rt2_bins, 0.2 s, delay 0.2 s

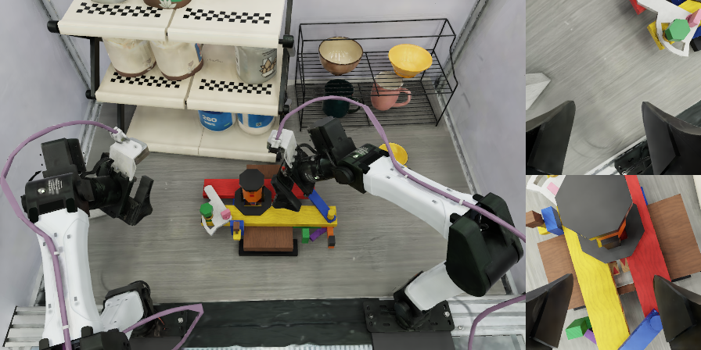R 266 -22 159, 20 76 -62, 94 -33 -11, 84. L 208 295 226, 56 -38 -74, -56 -83 0, 70. Camera -193 21 953, 53 0 -85, -2 -100 -1

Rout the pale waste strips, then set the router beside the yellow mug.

0 129 140 121 131 129 131 46 128 128 128 128 128 128 82
